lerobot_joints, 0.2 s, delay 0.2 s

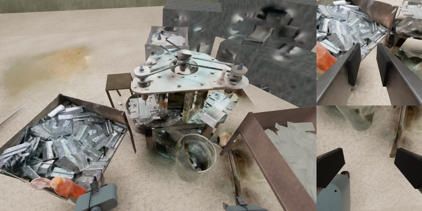R joints 115 -77 -88 -79 17 51 -7, 436 -399 552, 34 1 -94, 3 -100 0, 88. L joints -86 -111 116 -101 92 40 -77, 518 284 744, 79 30 -54, 36 -93 0, 26. Base. Camera 302 -2 1512, 66 0 -75, 0 -100 0
{"right_j1.pos": 114.8, "right_j2.pos": -76.6, "right_j3.pos": -88.4, "right_j4.pos": -79.3, "right_j5.pos": 17.2, "right_j6.pos": 50.7, "right_j7.pos": -7.4, "right_grip.pos": 100, "left_j1.pos": -85.6, "left_j2.pos": -110.8, "left_j3.pos": 116.0, "left_j4.pos": -101.2, "left_j5.pos": 92.0, "left_j6.pos": 40.3, "left_j7.pos": -77.1, "left_grip.pos": 29, "forward.pos": 0.0, "left.pos": 0.0, "turn_left.pos": 0.0}

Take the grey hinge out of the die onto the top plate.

{"right_j1.pos": 114.8, "right_j2.pos": -76.6, "right_j3.pos": -88.4, "right_j4.pos": -79.3, "right_j5.pos": 17.2, "right_j6.pos": 50.7, "right_j7.pos": -7.4, "right_grip.pos": 100, "left_j1.pos": -85.6, "left_j2.pos": -110.8, "left_j3.pos": 116.0, "left_j4.pos": -101.2, "left_j5.pos": 92.0, "left_j6.pos": 40.3, "left_j7.pos": -77.1, "left_grip.pos": 29, "forward.pos": 19.1, "left.pos": 4.0, "turn_left.pos": -1.1}
